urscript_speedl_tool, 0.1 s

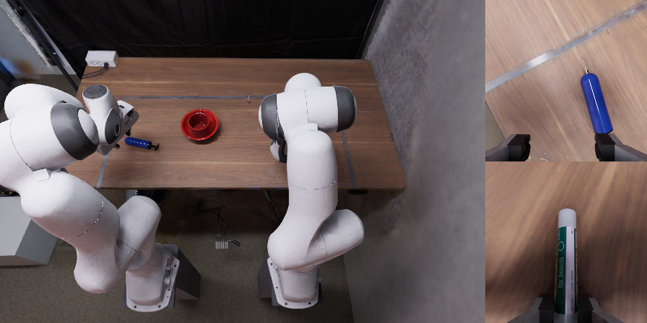R 252 1099 684, 26 96 11, 40 0 -92, 17. L -445 971 610, -5 100 3, 48 0 88, 53. Camera 1112, 2 88 47, 100 -2 0

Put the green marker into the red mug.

speedl(in_tool([0.007, 0.003, -0.018, 0.00, 0.00, 0.00]), a=5) # right
rq_move(233) # right
speedl(in_tool([0.000, 0.000, 0.000, 0.00, 0.00, 0.00]), a=5) # left
rq_move(79) # left
